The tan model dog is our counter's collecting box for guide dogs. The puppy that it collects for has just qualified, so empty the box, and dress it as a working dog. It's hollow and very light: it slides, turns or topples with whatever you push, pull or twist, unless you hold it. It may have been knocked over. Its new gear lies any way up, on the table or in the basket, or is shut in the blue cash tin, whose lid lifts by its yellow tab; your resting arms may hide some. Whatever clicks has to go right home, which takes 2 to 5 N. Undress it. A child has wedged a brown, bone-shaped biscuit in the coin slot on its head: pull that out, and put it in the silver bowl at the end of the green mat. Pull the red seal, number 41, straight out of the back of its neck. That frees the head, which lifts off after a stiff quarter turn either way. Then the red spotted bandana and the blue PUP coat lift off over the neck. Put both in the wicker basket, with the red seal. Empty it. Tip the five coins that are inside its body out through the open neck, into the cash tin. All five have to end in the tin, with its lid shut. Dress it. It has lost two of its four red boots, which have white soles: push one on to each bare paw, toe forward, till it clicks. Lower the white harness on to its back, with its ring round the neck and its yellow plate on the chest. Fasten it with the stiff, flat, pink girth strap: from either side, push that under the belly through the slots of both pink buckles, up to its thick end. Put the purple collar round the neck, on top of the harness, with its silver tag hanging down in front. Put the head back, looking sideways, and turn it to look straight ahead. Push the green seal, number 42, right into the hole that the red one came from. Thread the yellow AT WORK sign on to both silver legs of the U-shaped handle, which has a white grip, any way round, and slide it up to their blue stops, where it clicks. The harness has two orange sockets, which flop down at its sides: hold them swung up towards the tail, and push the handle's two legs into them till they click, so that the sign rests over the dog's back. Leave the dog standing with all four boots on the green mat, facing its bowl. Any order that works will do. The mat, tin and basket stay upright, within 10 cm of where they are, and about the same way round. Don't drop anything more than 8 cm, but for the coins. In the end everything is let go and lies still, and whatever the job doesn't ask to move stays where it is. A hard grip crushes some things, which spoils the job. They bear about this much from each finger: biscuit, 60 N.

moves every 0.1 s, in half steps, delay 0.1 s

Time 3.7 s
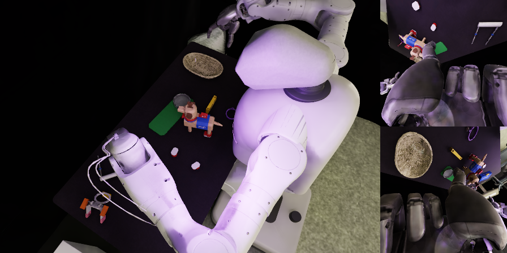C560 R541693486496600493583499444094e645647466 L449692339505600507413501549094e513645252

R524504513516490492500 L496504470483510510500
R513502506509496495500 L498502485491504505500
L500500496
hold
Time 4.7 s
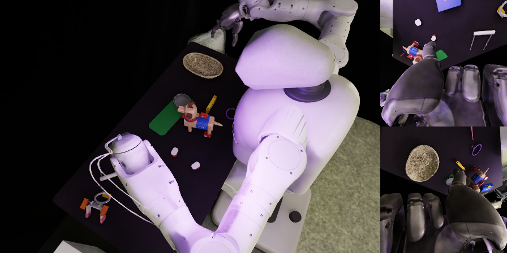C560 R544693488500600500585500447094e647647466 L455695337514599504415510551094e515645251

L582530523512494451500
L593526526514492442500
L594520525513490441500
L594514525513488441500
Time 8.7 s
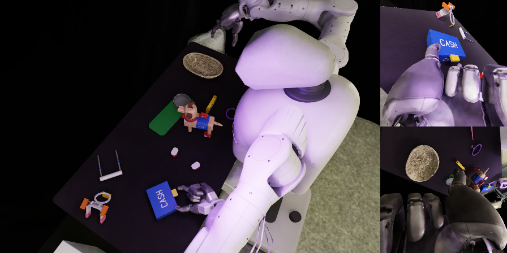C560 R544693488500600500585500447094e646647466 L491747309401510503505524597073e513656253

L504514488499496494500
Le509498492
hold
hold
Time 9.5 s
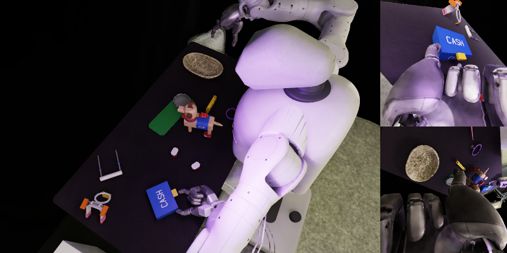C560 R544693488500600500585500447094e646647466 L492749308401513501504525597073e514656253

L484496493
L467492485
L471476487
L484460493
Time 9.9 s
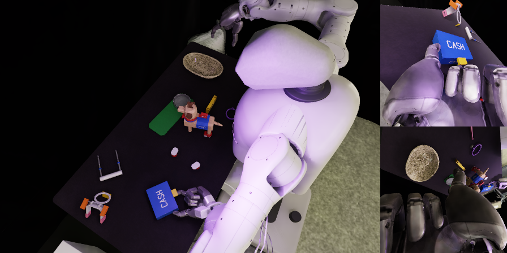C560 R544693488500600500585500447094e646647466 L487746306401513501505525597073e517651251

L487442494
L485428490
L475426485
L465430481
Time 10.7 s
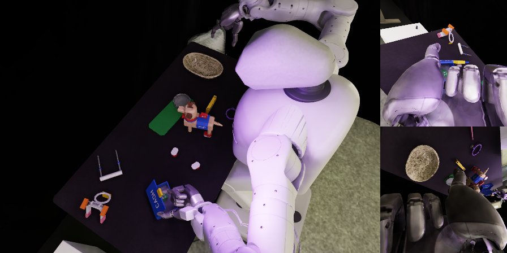C560 R544693488500600500585500447094e646647466 L473721299401513501505525597073e535630243

L435480469
L436490471
L452498478
L467502485e506518494
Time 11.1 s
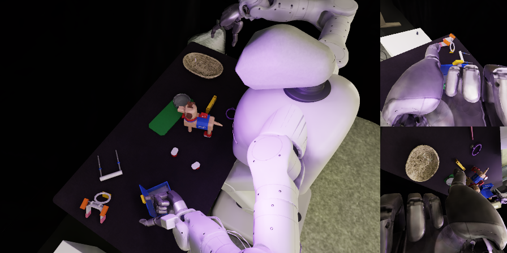C560 R544693488500600500585500447094e646647466 L460718293401513501504525597073e538629242

L475504489e508520493
L478502490
L488502496
hold
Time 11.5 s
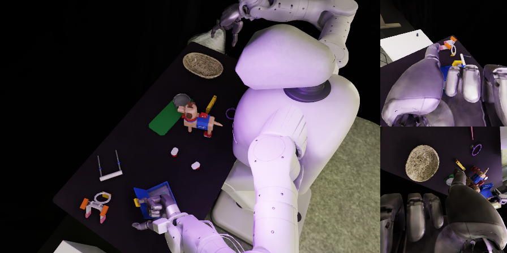C560 R544693488500600500585500447094e646647466 L456719291401513501504525597073e538631241

hold
hold
L500486500
L503474501
L503472501
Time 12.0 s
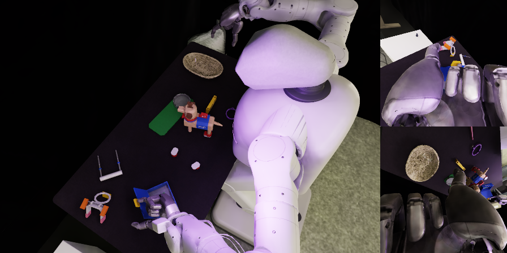C560 R544693488500600500585500447094e646647466 L456716291401513501504525597073e540630241

L503472501
L502484499
Le510506497
Le507508496
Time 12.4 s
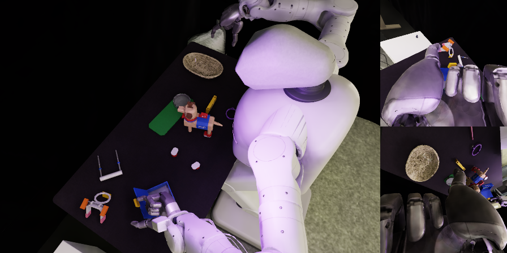C560 R544693488500600500585500447094e646647466 L456713291401513501504525597073e543629241

hold
hold
hold
hold
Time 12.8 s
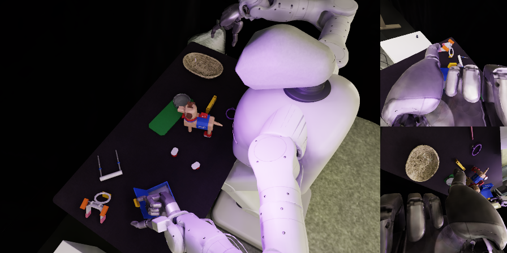C560 R544693488500600500585500447094e646647466 L456713291401513501504525597073e543629240

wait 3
L502496503491512508500
L505490504482524513500
L505484504475536517500
L507482508469546523500
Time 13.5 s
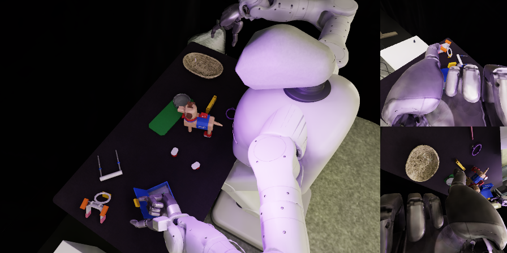C560 R544693488500600500585500447094e646647466 L457711292402505518518538591072e544628241

L507482508468548524500
L507482508468548524500
L507486508469546530500
L507490508472544535500
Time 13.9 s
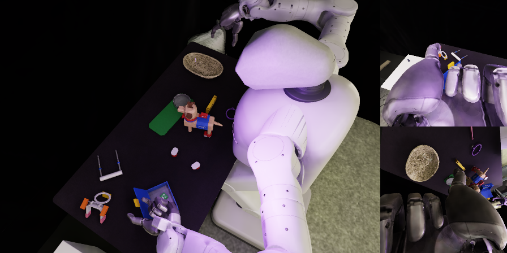C560 R544693488500600500585500447094e646647466 L459707294415494552537564567072e543625241

L508492509474544534500
L508492509474546534500
L508492509475546536500
L507494508476544538500
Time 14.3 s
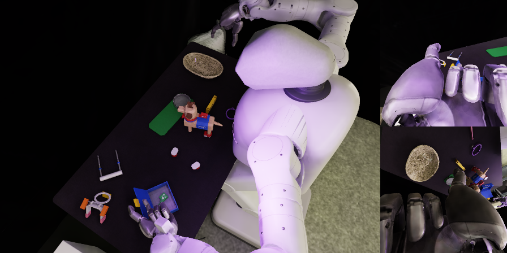C560 R544693488500600500585500447094e646647466 L461706295441488580535586538072e540626242

L505498509478542541493
L506498510479544543493e472500508
L508498509481544542500e471500510
L508502509481544542500
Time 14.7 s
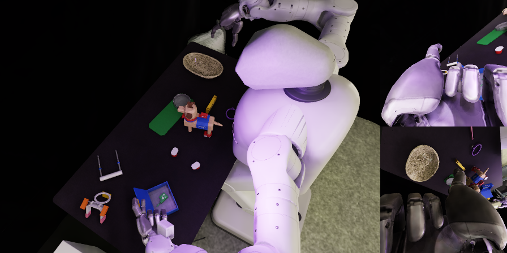C560 R544693488500600500585500447094e646647466 L462705297475489596513598514065e536627243

L506502510482544541500
L506502510483542543500
L507504508483542543493
L508506509483544543493
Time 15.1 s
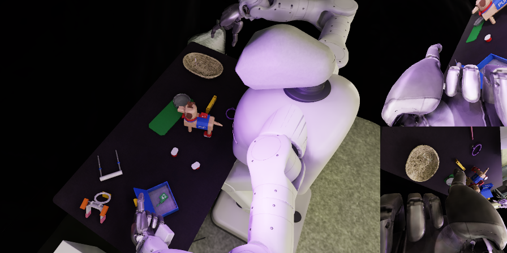C560 R544693488500600500585500447094e646647466 L464706299511502599483599500061e533630243

L506506510483544543500
L506506510483544543500
L506510510483544543500
L506512510483544543500
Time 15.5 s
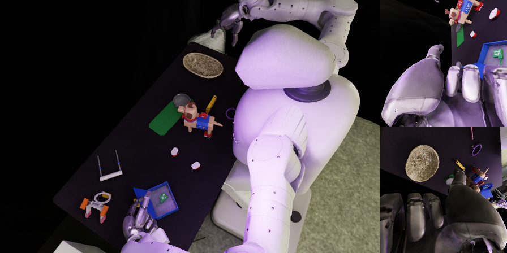C560 R544693488500600500585500447094e646647466 L465708301539523589451587499058e531633243

L506512510483544543494
L504512511483544543494
L507516512482542541500
L507518512481542542500
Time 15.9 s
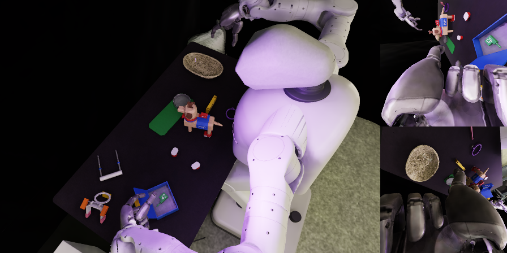C560 R544693488500600500585500447094e646647466 L467712303554550567427567509052e530635244

L506520510482542544495
L506522510482542544495
L509524511479542543500
L509526511479542543500
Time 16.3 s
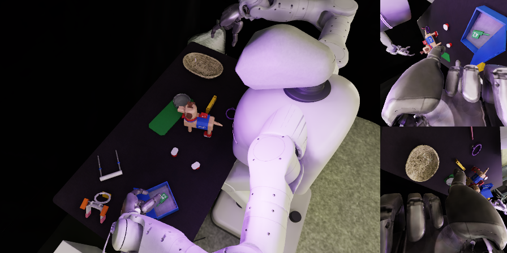C560 R544693488500600500585500447094e646647466 L468717305550577539414543527047e529635244

L509530511481542542500
L509534511481542542500
L509536511482544544495
L509538511482544544495
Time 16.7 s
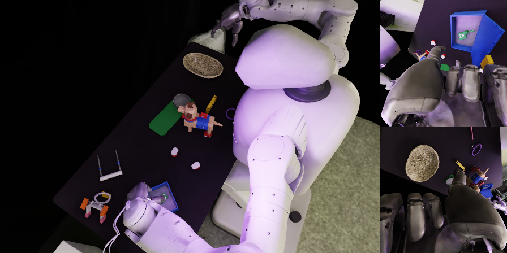C560 R544693488500600500585500447094e646647466 L470724307529595512416519552044e529635244

L510546513482542541500
L511552514484544540500
L513560513486548539500
L514566515489548537500
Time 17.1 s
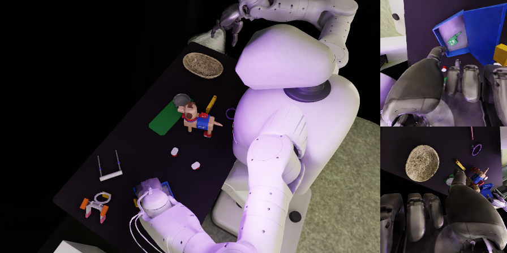C560 R544693488500600500585500447094e646647466 L472735310499600495436503577042e526637245

L513562513493540527500
L512556512493534520500
L508544509495526515500
L505532509497520511500
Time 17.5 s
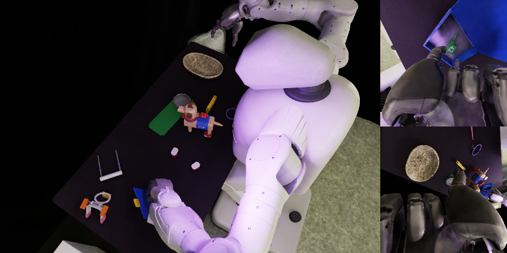C560 R544693488500600500585500447094e646647466 L474747312480598493459498591042e522641247

L502516503499510505500
hold
hold
hold
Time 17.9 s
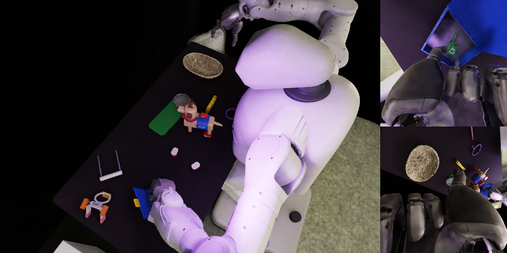C560 R544693488500600500585500447094e646647466 L475749313477597493463498593042e520643248

L493514497498504501500
L486524497497506499500
L495518499498506504500
L497514499498502501500
L501514497499502505500e482492513
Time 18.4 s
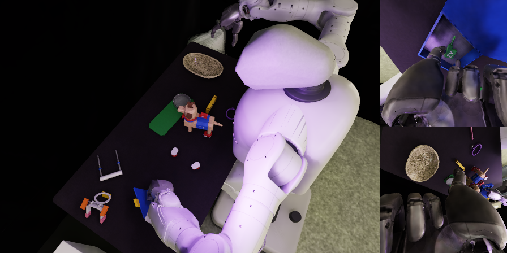C560 R544693488500600500585500447094e646647466 L472752312477597493465499594042e518644249

L499518498499502505500e479492515
L501522497e466488525
L502524499e460484531
L504520502e464488526
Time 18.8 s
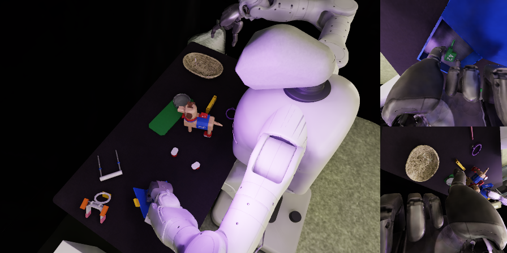C560 R544693488500600500585500447094e646647466 L471754311475596492465499594042e515644251

L507518508e471494522
L507512508499502498468e482498513
L504504500499502498468
L500500500500500500486
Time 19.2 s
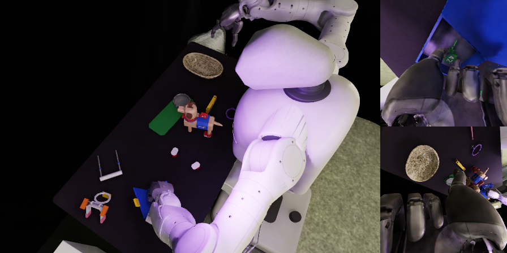C560 R544693488500600500585500447094e646647466 L472756312475596492466499594026e512642254

L500500500500500500486
L500500500500500500486
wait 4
L501484502
L504466502
L502450503
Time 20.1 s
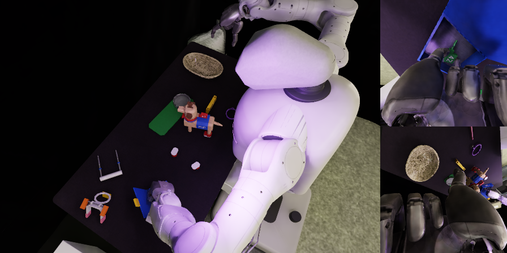C560 R544693488500600500585500447094e646647466 L473753312475597492466499594026e510637256

L504446500
L502454499
L501466502
L501482502
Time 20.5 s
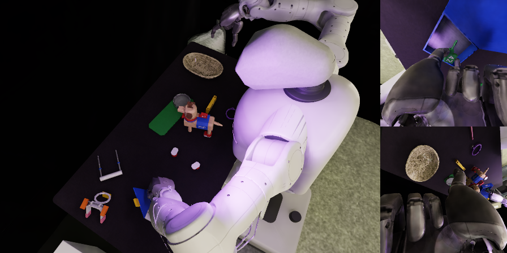C560 R544693488500600500585500447094e646647466 L474743313475597492466499594026e507625262

L500496500
hold
hold
L503498510501486502490
L509498518501474502490
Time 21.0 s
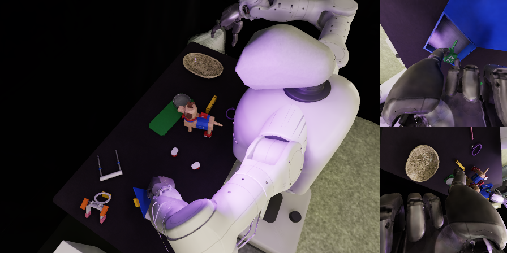C560 R544693488500600500585500447094e646647466 L474742313475596491462499593026e508624261

L514498527500458500490
L518496534500446500490e521538464
L517496541500446500490e526566454
L513498548500446500490
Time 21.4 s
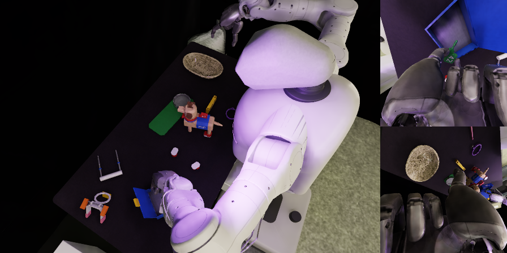C560 R544693488500600500585500447094e646647466 L477742320480596482431499573026e512634256

L501502553500460500490
L492506554503474501490
L475510564503488501490
L461512575501502502490
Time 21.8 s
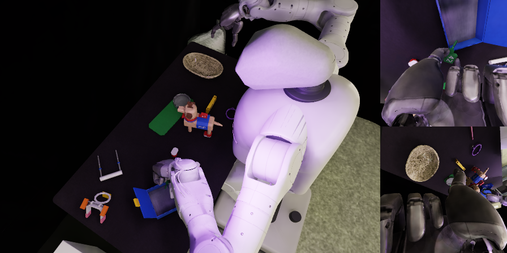C560 R544693488500600500585500447094e646647466 L475743332483596477418499557026e520662252

L451514590502508503490
L445518598500510504490e455570576
L441516600500512504490e441546584
L437514598499512505490
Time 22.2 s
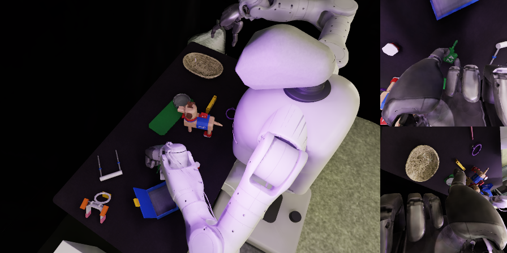C560 R544693488500600500585500447094e646647466 L463747351478595479422496562026e516682266

L444516597500510504490
L445514596500510504490
L455512581499510503490
L463508567499508503490
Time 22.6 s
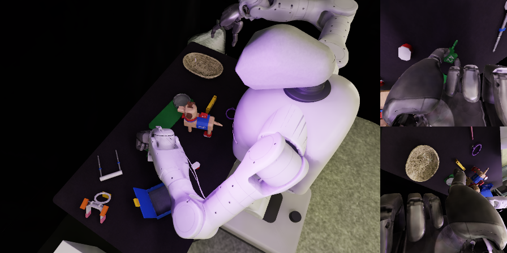C560 R544693488500600500585500447094e646647466 L451751371474594480427494568025e506686283

L472508547499506503490
L481506535
L491502517e484486516
L500500507e489486504
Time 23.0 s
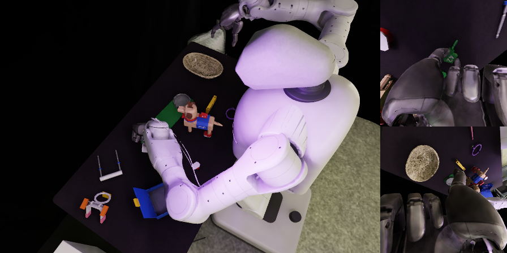C560 R544693488500600500585500447094e646647466 L447752378473594480429494570025e501686291

hold
hold
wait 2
L498512501503500501490
L498524501504500500490
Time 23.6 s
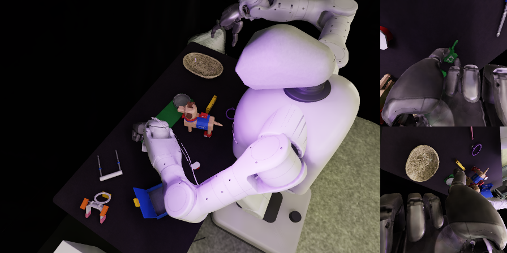C560 R544693488500600500585500447094e646647466 L447753378472594481429493570025e500684292

L500522500
L500516500e484480505
L502508499e483478503
L498500497
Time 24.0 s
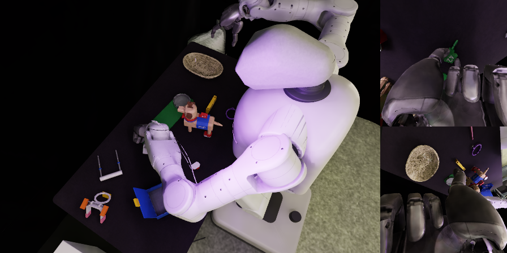C560 R544693488500600500585500447094e646647466 L447757378472594482429493570025e499683293

hold
hold
L499500498500500500518
L500500500500500500518
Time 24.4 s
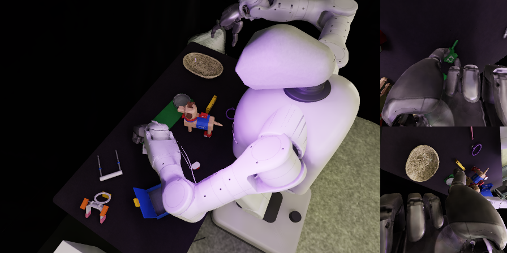C560 R544693488500600500585500447094e646647466 L447757378472594482429492570027e498682293

R497508488491506496500 L500498500500500500511
R494514474483512494500 L500496500e483474503
R490522457471522490500 L500496500e481468504
R489530446460528487500 L498492501
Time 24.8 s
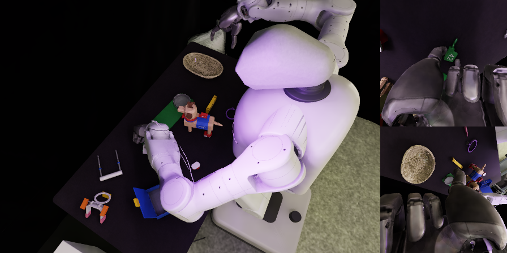C560 R542696482504599485579488439094e644647467 L447756378472594482429493570038e497680293

R488534442460530487500 L501494502
R490534441459532485500 L502494499
R488532442459530485500 L503492501e489480502
R488532444460528487500 L501492502e488476503
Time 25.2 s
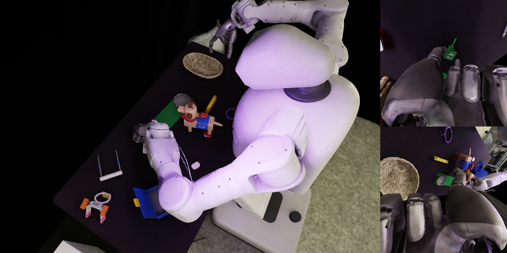C560 R540703469506588453560459432094e638647469 L448755379473595482429493570038e496678293

R488532444461528489500 L498490501
R490532445461530486500 L503492501
R490530445461528486494 L503492501
R489530446462528488494 L501490502
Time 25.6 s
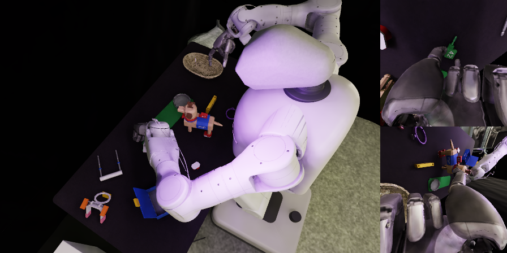C560 R538710456501569427540433437092e634648470 L448753379472594482429493570038e494675293

R489530446462530488500 L501490502
R489530446461530486500 L503490501e493484500
R489530443461528486500 L503490501e491482501
R488528444461528489500 L501490502
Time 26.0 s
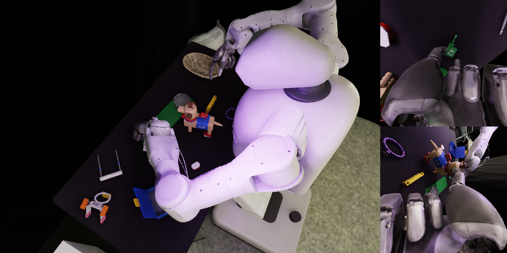C560 R535716444488545411520414454089e630647471 L448751379472594482429493570038e494673293

R490532445460528487500 L501492502
R490532445461528486500 L500494500
R489534439459532485500 L501494502
R489536434454534486500e465510504 L503492501
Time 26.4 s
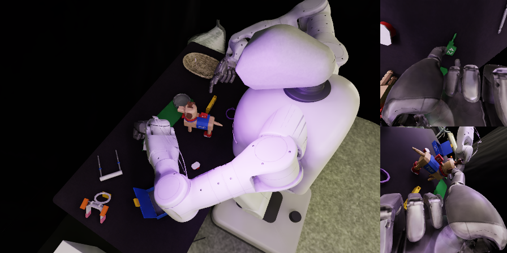C560 R532723431469517406502402481089e625651472 L449750380472594482429493570038e493672293

R489538434454534486500e460514503 L503492501
R487536436454534486500 L500494500
R489534443462526488500 L500494500
R489530455473518490500 L500494500
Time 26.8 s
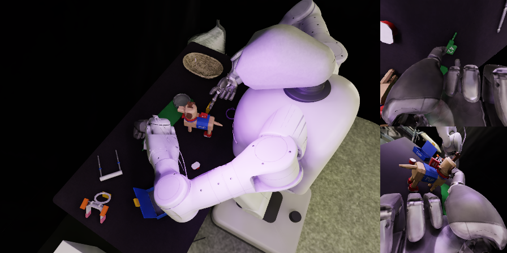C560 R530730417448491415492402515089e618656472 L449749380472594482429493570038e493672292

R484536458488510496500 L501494502
R482544457 L501494502
R484538465 L500494500
R486530473 L502496499
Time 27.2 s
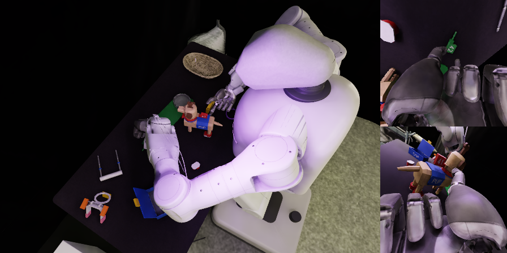C560 R526738409444488418490403521089e610662471 L449747380472594482429493570038e493671292

R492514486
R498504497
hold
hold
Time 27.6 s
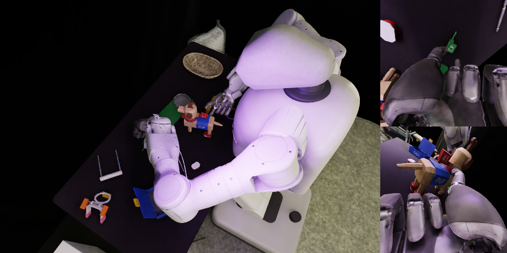C560 R525740407444488418490403521089e606664470 L449747380472594482429492570038e493671292

hold
R487498487
R474498472
R473498467
R478498471
R490498483499500498460
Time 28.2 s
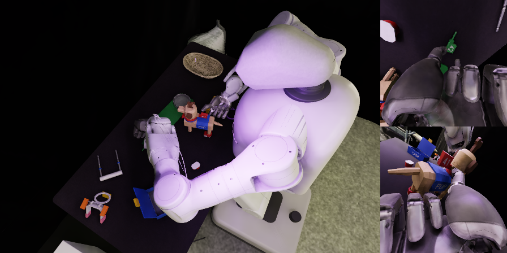C560 R520740401444488418490403521089e603665469 L450747380472594482429492570038e493671292

R498500497500500500460
R500500500500500500482
R500500500500500500486
R501502502500500500486
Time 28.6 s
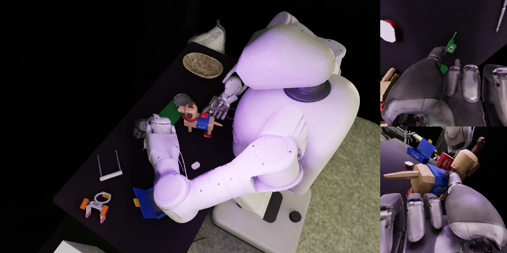C560 R520739400444487418490403521058e602666469 L450747380472594482429493570038e493671292

R501502502500500500486
hold
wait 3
R500500500 L511500496500514496500
R500498500 L524500490500526493500
